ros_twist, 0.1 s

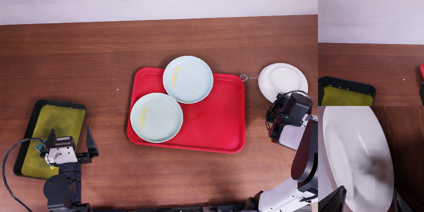R 375 -418 30, 72 -32 -62, -56 26 -78, 47. L 244 268 182, 99 8 -7, 8 -100 -1, 96. Camera 29 28 902, 37 -1 -93, -4 -100 0

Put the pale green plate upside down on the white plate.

right_twist: {linear: {x: -0.015, y: 0.012, z: 0.141}, angular: {x: -0.32, y: 0.17, z: 0.26}}
right_gripper: {position: 0.047}
left_twist: {linear: {x: 0.000, y: 0.000, z: 0.000}, angular: {x: 0.00, y: 0.00, z: 0.00}}
left_gripper: {position: 0.096}
